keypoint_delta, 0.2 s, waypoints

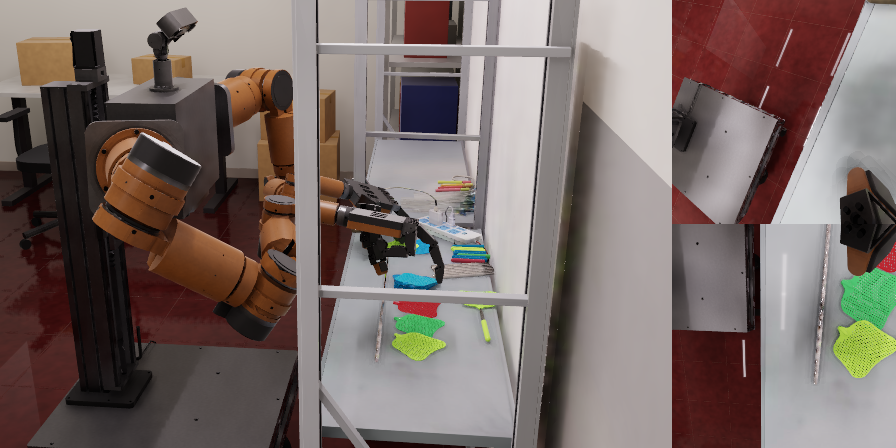R 140 708 1613, 0 100 0, -69 0 72, 112, tips -94 -59 161, -150 -178 146, -125 -198 142, -37 -90 43, -19 -109 34. L 114 825 2106, -18 97 -14, 47 21 86, 104, tips -94 60 159, -145 171 138, -120 191 138, -37 90 42, -19 109 34. Camera 851, 0 34 94, 100 0 0

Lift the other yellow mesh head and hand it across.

R500500500497500503503500497t501500500i499499500m500500500r500500500l500500501 L484500500497499496503501503t500500500i500500500m500500500r500500501l500500500
